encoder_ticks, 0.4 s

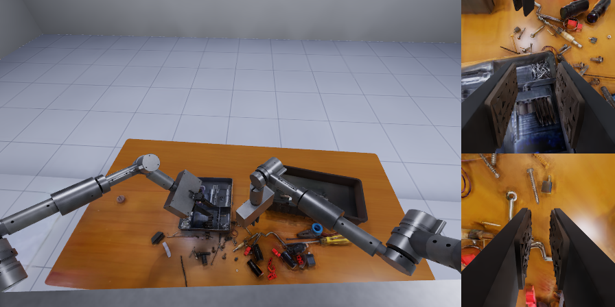R joints 134 -108 -111 -50 19 81 1, 470 -99 55, 2 -4 -100, 64 -77 4, 13. L joints 55 96 -56 -61 -75 59 77, 485 79 132, -15 -67 -73, -97 23 -1, 28. Torso joints 17. Base. Camera 88 -4 896, 66 -1 -75, -2 -100 -1
3575,817,780,1483,2262,2973,2054,13,2672,3139,1416,1350,1191,2720,2919,28,17,0,0,2048

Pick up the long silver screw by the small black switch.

3578,815,780,1496,2262,2963,2053,12,2680,3132,1408,1342,1179,2728,2933,28,17,0,0,2048
